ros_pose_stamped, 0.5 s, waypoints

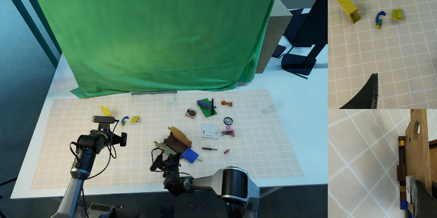R 249 10 69, 76 1 -65, 56 -50 66, 6. L 279 257 252, 54 -7 -84, -14 -99 0, 97. Camera -112 33 1027, 56 0 -83, -2 -100 -2
right_pose: {position: {x: 0.2489, y: 0.0096, z: 0.0689}, orientation: {x: 0.784, y: 0.456, z: 0.367, w: 0.207}}
right_gripper: {position: 0.0060}
left_pose: {position: {x: 0.2785, y: 0.2569, z: 0.2521}, orientation: {x: 0.956, y: -0.066, z: 0.286, w: 0.019}}
left_gripper: {position: 0.0966}

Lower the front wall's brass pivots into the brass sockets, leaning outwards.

right_pose: {position: {x: 0.2509, y: 0.0023, z: 0.0618}, orientation: {x: 0.788, y: 0.455, z: 0.360, w: 0.206}}
right_gripper: {position: 0.0000}
left_pose: {position: {x: 0.2777, y: 0.2567, z: 0.2525}, orientation: {x: 0.956, y: -0.067, z: 0.285, w: 0.021}}
left_gripper: {position: 0.0971}
